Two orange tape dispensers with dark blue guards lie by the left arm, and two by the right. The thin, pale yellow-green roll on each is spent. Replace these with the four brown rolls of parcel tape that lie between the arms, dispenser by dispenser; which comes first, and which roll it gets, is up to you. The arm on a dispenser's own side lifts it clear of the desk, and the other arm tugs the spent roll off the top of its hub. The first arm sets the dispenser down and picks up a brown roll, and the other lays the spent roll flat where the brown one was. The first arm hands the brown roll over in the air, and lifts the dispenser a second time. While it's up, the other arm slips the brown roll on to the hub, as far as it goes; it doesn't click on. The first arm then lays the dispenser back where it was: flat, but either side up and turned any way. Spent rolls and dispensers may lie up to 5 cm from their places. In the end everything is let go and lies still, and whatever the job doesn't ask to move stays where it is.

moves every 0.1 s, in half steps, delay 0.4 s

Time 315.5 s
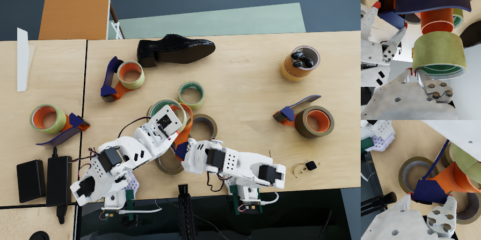C575 R502644265467594511470500405052 L496616277567557548558500418003

R510502566500540502490 L484514518500488504498
R514504564498540502490 L484516518499488506498
R519504563498540502490 L484516516497488506498
R523504563498542502490 L484518516498488504498
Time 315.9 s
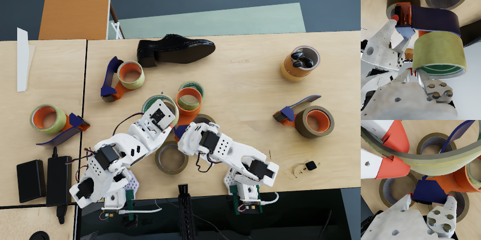C575 R501644279471593520442499419052 L492618282561559554565502424003

R528504564498540502490 L484518518498486504498
R535506563498540500490 L484522518494486503498
R541506561500540500490 L484522518494486503498
R545506562500538500490 L482522518496486503498
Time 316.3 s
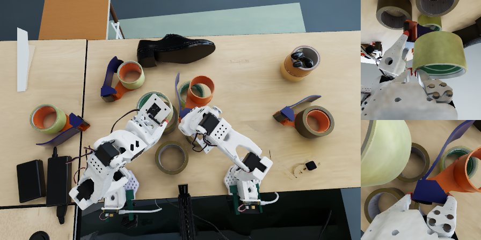C575 R504644290475593527423498436052 L489620284555560558571503429003

R531506540500524500490 L486514512498490504498
R534506536500524500490 L487516510496490503498
R547504546502530502490 L482520514496488503498
R540504537502524500490 L486518512496490503498
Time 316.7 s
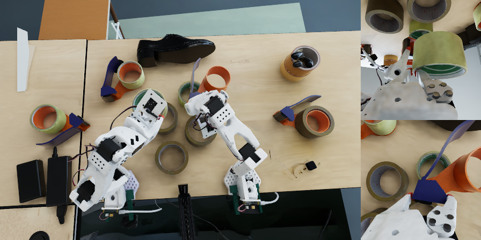C575 R511644303481592534409496459052 L486624288549563561576503435003

R538504533502522500490 L487518510496490502498
R553506543502528500490 L482524514496488503498
R543504531502522500490 L485518510496490503498
R540506523500518498490 L485518508496490502498
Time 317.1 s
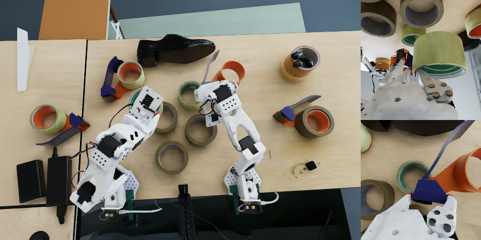C575 R519645311487592537403496476052 L484627290544565562581503441003

R553510529498522498490 L480524512496488503498
R563518530496526498490 L474528515494484503498
R558524523496522498490 L474528513494486503498
R546534518494516497490 L474530511494486503498
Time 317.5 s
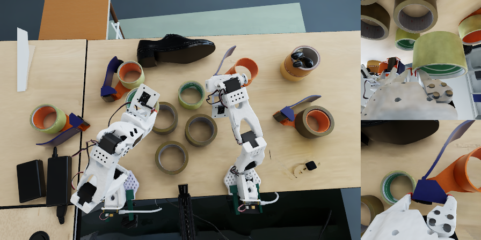C575 R527645318493591541401496491052 L481630293538567564585502447003

R540544517494514497490 L475528509494486503498
R521550509494506497490 L477524507496488502498
R510546503 L481520504496490502498
R504538498 L486516502496492502498
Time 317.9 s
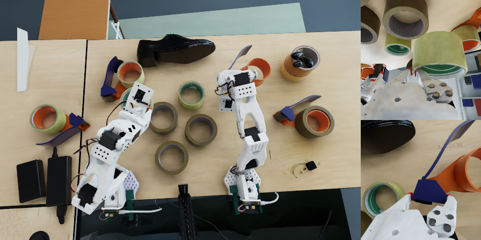C575 R538649323500591540400497507052 L476635295530570565590502455003

R502526500 L488514503496494502498
R502522498500500500490 L490512503
R502516500 L490512503498494502498
R502514500 L490512501498494500498
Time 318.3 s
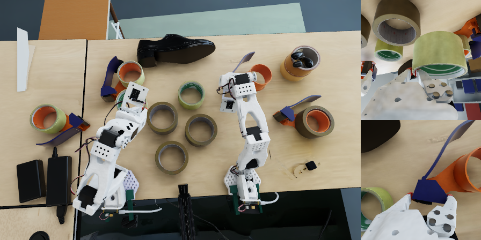C575 R540658324502593537401498510052 L473639296526572565592502461003

R502514500 L488514501498494502498
R502516500 L488512503498494502498
R502514500 L488512503496494502498
R502512498 L490510501498494500498
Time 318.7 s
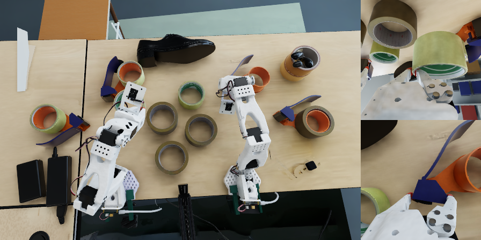C575 R541662324502593538401498510052 L471641297523573565593502464003

R502508498 L494510499
R502506500 L498506500
R502506498
R502508496 L496504500
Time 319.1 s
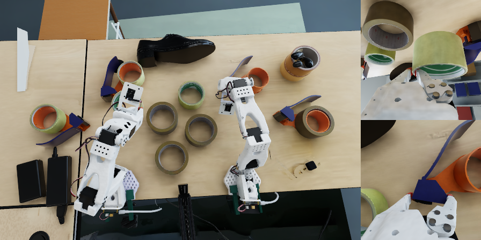C575 R541663325501592539401497510052 L469642297521573565595502468003

R502508498
hold
hold
hold
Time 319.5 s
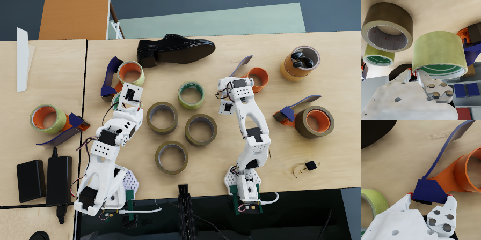C575 R541663325501592540401497510052 L469643297521573565595502468003

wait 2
R497504496496500500517
R493508491490502501517
R493494491494502501515
R495480491498500500500
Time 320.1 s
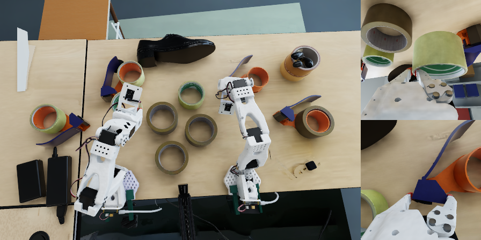C575 R541663325501592540401497510052 L468643297520574565595502469003

R496454479
R500428470
R488438462500492500500
R475456457496482498500
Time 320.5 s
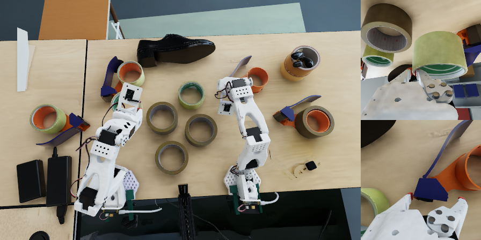C575 R540663324501593537401497511068 L468643297520574565595502469003

R466474451494476497500
R464480451496474498500
R460490449494470497500
R460496449495466495500
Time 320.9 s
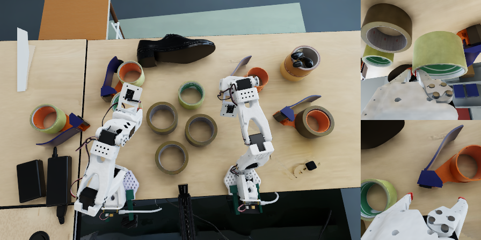C575 R538652318500592538400497508068 L468643297520574565595502469003

R460502447495464495500
R460504445496462498500
R463510443497460496500
R465514441497460496500
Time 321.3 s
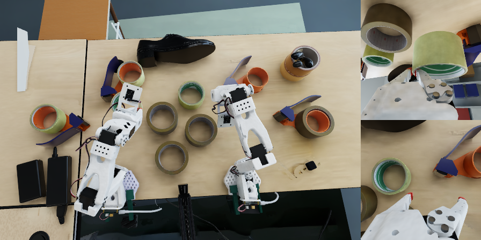C575 R530647309494593537401498488068 L468643297520574565595502469003

R469516442496460498500
R475518443496460498500
R488512464498478498500
R492510469498480498500
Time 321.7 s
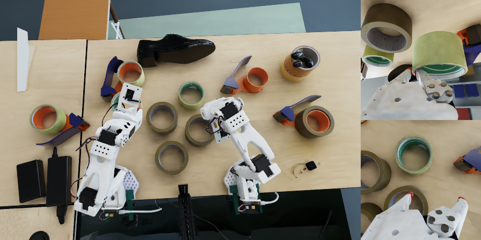C575 R520649296486594531409500458068 L468643297520574565595502469003

R488512464498474498500
R488512464498474498500
R494508479498486498500
R498508482500488498500
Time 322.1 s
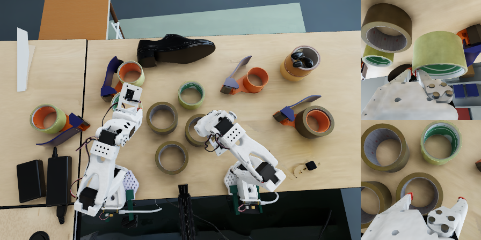C575 R516652288482595526419501441068 L468643297520574565595502469003

R498508480500486500500
R498506482500486500500
R498506484498488498500
R498506484498490498500
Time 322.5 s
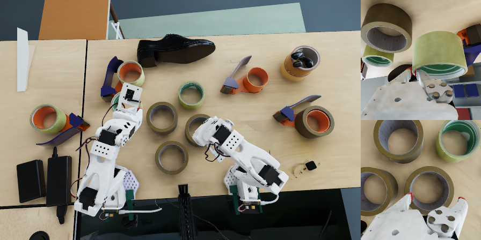C575 R514654283479595523428501431068 L468643297520574565595502469003

R500506484500490498500
R500506486500488500500
R499506490500490500500
R499502494
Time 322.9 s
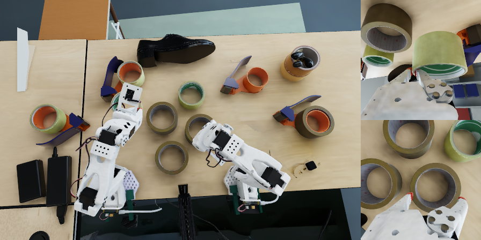C575 R513655280478595521433501426068 L468643297520574565595502469003

hold
hold
hold
R498512496498498496460
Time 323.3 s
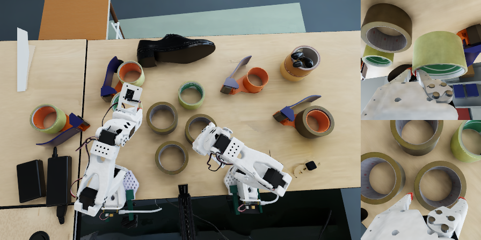C575 R513656277477595520437501422068 L468643297520574565595502469003

R497522496497496496460
R496530500497498496465
R496530502498500496484
R498524500498500496494
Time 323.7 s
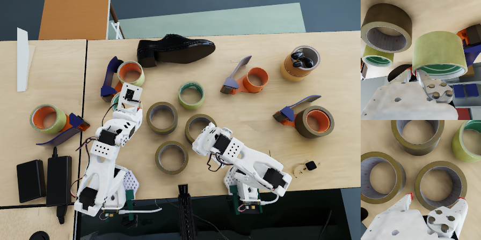C575 R513656277477595520438501422063 L468643297520574565595502469003

R498518502
R498518502
R500518502
R500518500
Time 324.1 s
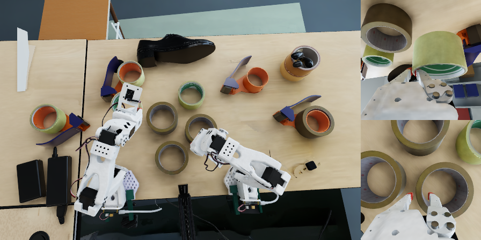C575 R511660277477595519439501421024 L468643297520574565595502469003

R498518502
R498518502
R500512500
R502506498
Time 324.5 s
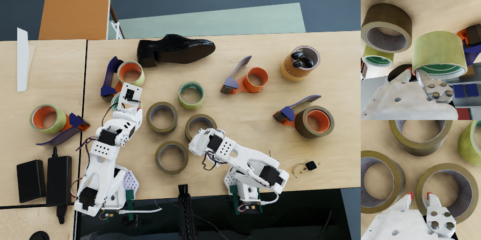C575 R510663278477595519439501421023 L468643297520574565595502469003

R502504498
R502504498
hold
R505500507502502500477
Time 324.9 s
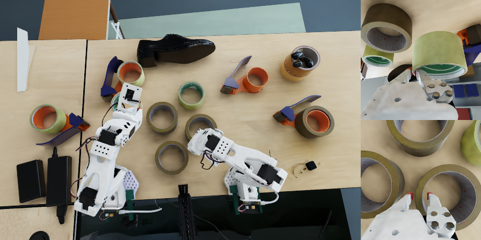C575 R510666278477595519439501421023 L468643297520574565595502469003

R508498513504502500477
R505498509504502500487
R503498506502502500492
R501486506502502502492
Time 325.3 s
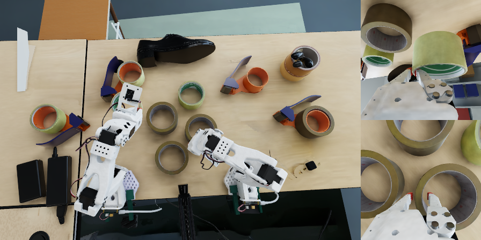C575 R510666278477595519439501421019 L468643297520574565595502469003

R497474506503502504492
R499450506 L520494500498510500498
R495426507503502504493 L538488499498518500498
R493446509505500507493 L528492499498514500498
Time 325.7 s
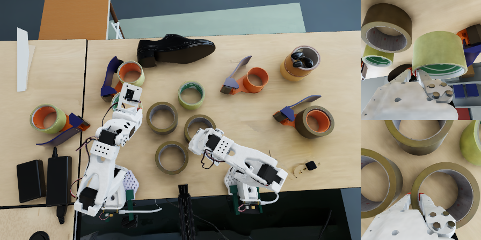C575 R511666279478596519439502421009 L468643297520574565595502469003

R508462513505506505493 L541488497500518498498
R522458517502514500493 L563482494500528498498
R516464516504512502493 L551484492500522498498
R519474523504514500493 L550488490498522498498
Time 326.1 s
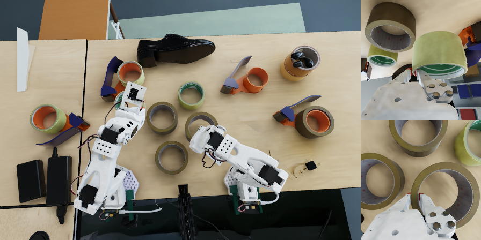C575 R511657279478596519439502421008 L472642298523574563593502463003

R533478528504520498493 L564486486498528498498
R529480528504518500493 L560486485500526498498
R533488524502520498493 L557490483500524498498
R541490529502524496493 L565492478500526498498
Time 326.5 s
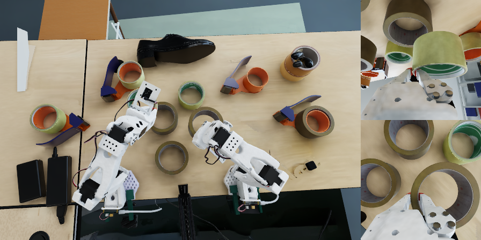C575 R514652281481596521434503425008 L481640297533574559587501451003

R537492525502522496493 L561490477500524496498
R537492525502522498493 L558498473498524498498
R545494526502526496493 L564502468498526498498
R543494523502526498493 L560502469500524498498
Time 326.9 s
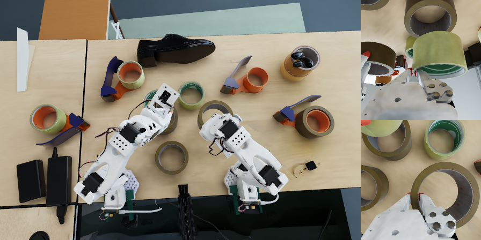C575 R521650287486596525424506435008 L493638294544573552577500436003

R544496519502524498493 L558508469500524498498
R548498520500526496493 L561514463500524498498
R546500516500524496493 L557516465500522498498
R547500512500522496493 L548530470498518498498
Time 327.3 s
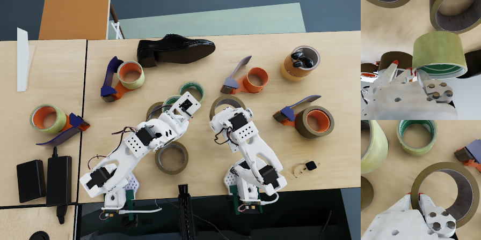C575 R529650292493596527414508449008 L505639288552574542565498424003

R549500510500524498493 L544544473498516498498
R537500509500520498493 L531542476498512502498
R526500505500514498493 L512552485498506504498
R520500504500510498493 L503552492
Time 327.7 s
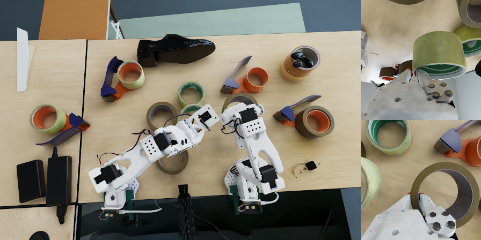C575 R540650295501596527407511466008 L517642282561572534551497414003

R520500504502508498493 L497552494
R516500502502508498493 L499540494
R512496501502506500493 L499530494
R506496503 L499526494
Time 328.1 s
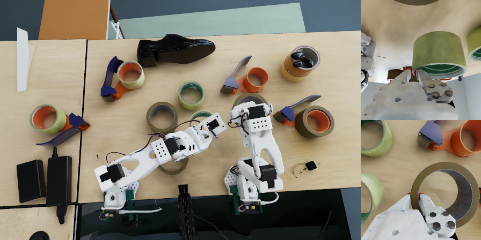C575 R545650296505597525404511475008 L521650280563572531547496412003

R504496502 L501522494
R504496502 L501522494
R504496502 L501518494
R503494504 L500518496
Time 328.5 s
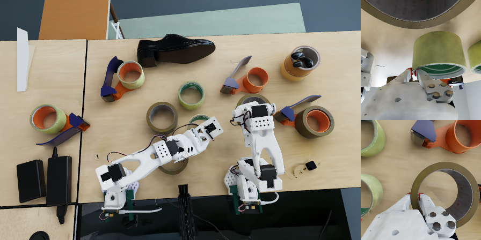C575 R547651296506597524403512479008 L521658280563572531547496412003

R502496502 L502518496
R502496502 L501520494
L501512494
L501506494
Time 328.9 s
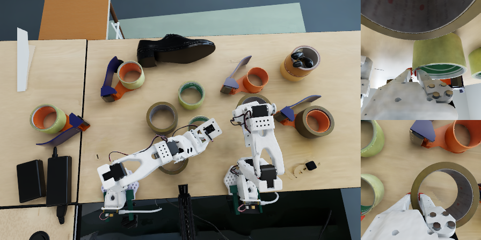C575 R548651296506597524403512479008 L521660280562572530547496412003

L501506494
L501506494
L498504496
L500502496
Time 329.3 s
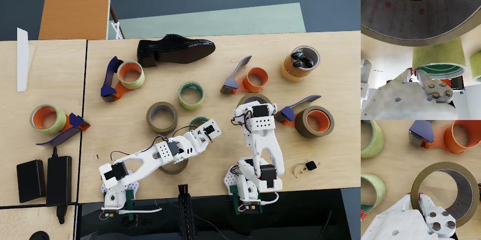C575 R548651296507597524403512479008 L521662280563571531547496412003

L500504498
hold
hold
hold
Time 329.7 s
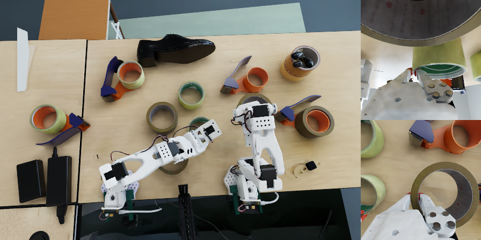C575 R548651296506597525403512479008 L521662280563571531547496412003

R488498501502490500493 L500494496500500500520
R476496501504480498493 L505488495500502500520
R470494500504476498493 L504480498500500500516
R472492501504476498493 L502474502
R470494498504474498493 L494448499
R466494496504474500493 L485428494
R478496497502484500493 L492446497503500494500
R478496497502484500493 L487452510505496495500
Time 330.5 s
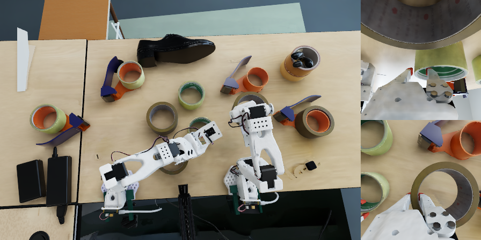C575 R544650296504596527406513469008 L521662278561574528546496411021

R470496494502478500493 L474442519504492497500
R470496494502478500493 L475438521507490493500
R463496489502472500493 L469442524507488495500
R451496486504466500493 L459440523506488499500
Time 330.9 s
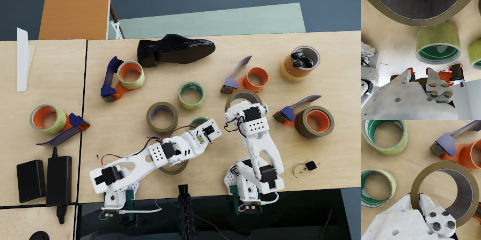C575 R539649296500596529411514456008 L518653277561574528546496411022

R465498490502476500493 L472452519504490497500
R465496488502474502493 L474462515504492498500
R452496480502466502493 L462464516503490504500
R443498473502458502493 L460460517505490505500
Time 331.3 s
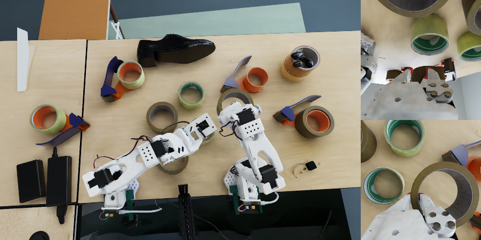C575 R532648295495595530420514442008 L513643279560573532550497414022

R445498469502460502493 L462466516505492505500
R446500465502460502493 L464472514505492507500
R446500463502460502493 L466474512503494506500
R449500459502460504493 L470482513503494508500
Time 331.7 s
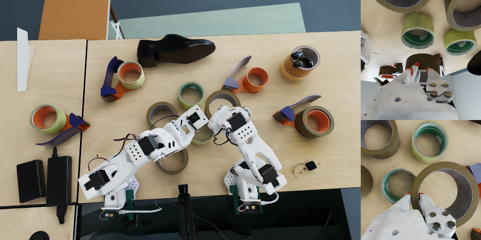C575 R524648291488595529434515426008 L507636281556574537555499416022

R451500458502460504493 L472488513501496508500
R453500452500460502493 L476492513503496508500
R456498450500462504493 L478494513501496508500
R465498455500468504493 L484504516501498508500
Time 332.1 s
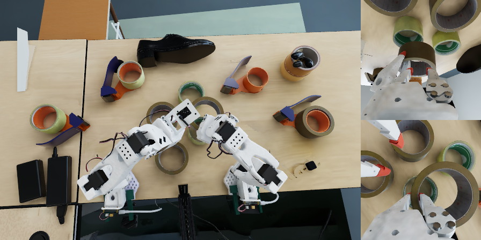C575 R513647284478594526457514411008 L500632283551577540558504418022

R470500462500472504493 L492512519503498506500
R483502478500484502493 L502526518504500502500
R493500491500494500493 L506532517
R496500498 L503522510
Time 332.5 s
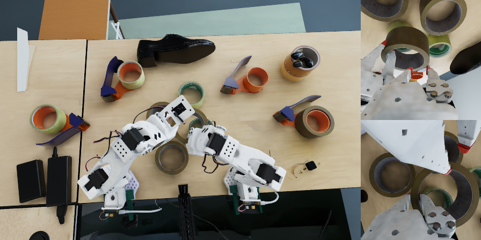C575 R504647275470594519482514403008 L496631285545579541559508419022

L497518508
R498502498 L495520505
L493518505
L493508505
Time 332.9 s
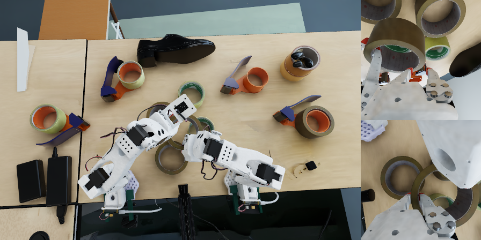C575 R501647271467593516491514401008 L497636288544579542558510419022

L493508505
L495510505
L495512505
L495510505502496498500
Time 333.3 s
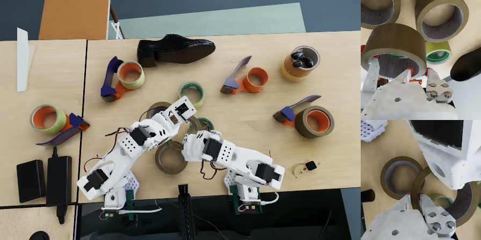C575 R501647271467593516491514401008 L497641288543580541558510419022

L493506505
L493500505
L495496505
L495496505
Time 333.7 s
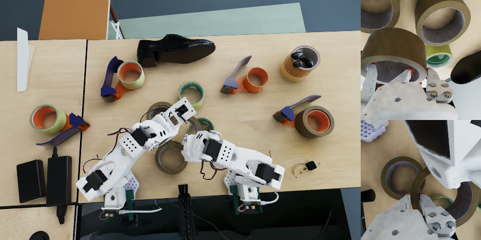C575 R501647271467593516491514401008 L497643289544580541558510419022

L495496505
L496496503
L498496502
hold
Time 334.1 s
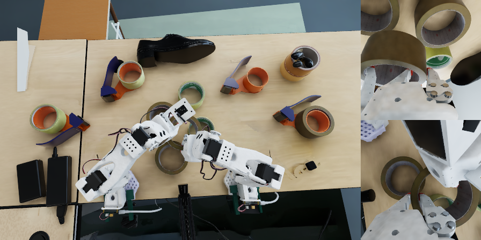C575 R501647271467593516491514401008 L497644289543580542558510419022

hold
hold
hold
L495498505500496498478
